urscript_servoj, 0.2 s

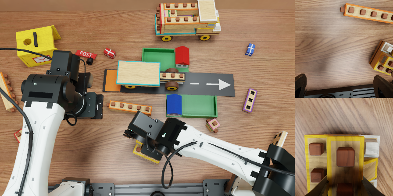R joints 60 92 59 -47 -2 -6, 155 22 80, 8 18 -98, 91 -42 -1, 31. L joints -5 78 78 -84 7 -4, 231 206 218, 11 -13 -99, -4 -99 13, 77. Camera 18 44 908, 34 -2 -94, -3 -100 1
servoj([1.0463, 1.6047, 1.0292, -0.8121, -0.0387, -0.1027]) # right
rq_move(171) # right
servoj([-0.0899, 1.3573, 1.3603, -1.4650, 0.1164, -0.0720]) # left
rq_move(45) # left

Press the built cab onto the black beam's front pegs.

servoj([0.9939, 1.5710, 1.1947, -0.9493, -0.0172, -0.0238]) # right
rq_move(207) # right
servoj([-0.0467, 1.3591, 1.3619, -1.4643, 0.1158, -0.0736]) # left
rq_move(43) # left
